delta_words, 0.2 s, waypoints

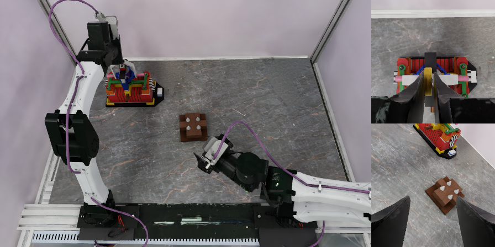R 30 715 336, -73 13 67, 61 -33 72, 60. L -276 708 715, 1 55 83, 100 -1 0, 9. Camera 956, -3 86 50, 100 3 0

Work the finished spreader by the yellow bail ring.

R right 0 tipaway 0 open 1 L right 6 down 9 away 6 tipaway 2 close 9
